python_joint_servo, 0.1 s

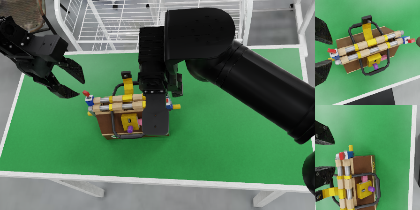R joints -82 -37 79 -95 15 -36 86, 475 -74 266, 19 8 -98, -6 100 7, 40. L joints -114 46 -120 -100 42 26 -61, 490 157 262, -2 -30 -95, -97 22 -5, 32. Camera 157 -198 915, 40 19 -90, 10 -98 -16
right.servo_j([-1.425, -0.640, 1.372, -1.653, 0.262, -0.636, 1.501])
right.gripper.move(0.040)
left.servo_j([-1.995, 0.811, -2.092, -1.737, 0.735, 0.460, -1.072])
left.gripper.move(0.032)

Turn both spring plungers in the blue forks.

right.servo_j([-1.442, -0.626, 1.386, -1.689, 0.306, -0.662, 1.519])
right.gripper.move(0.041)
left.servo_j([-1.998, 0.687, -2.115, -1.623, 0.665, 0.389, -1.210])
left.gripper.move(0.033)
